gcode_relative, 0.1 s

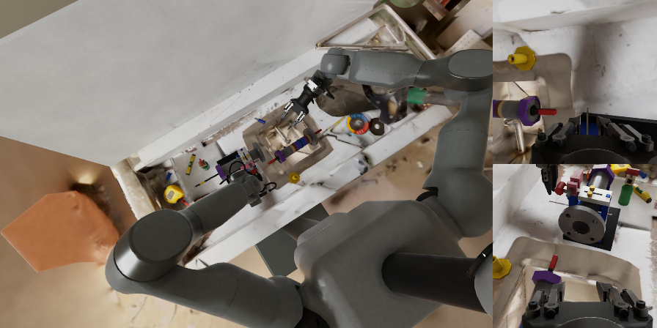R 470 -145 168, -17 62 -77, 96 27 0, 46. L 337 95 132, 8 -26 -96, 4 96 -26, 25. Camera 264 182 1069, 16 -9 -98, -52 -85 0

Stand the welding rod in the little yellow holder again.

T2 G91 G1 X0.9 Y-2.3 Z-10.3 A0.0 B0.0 C0.0 S23.8
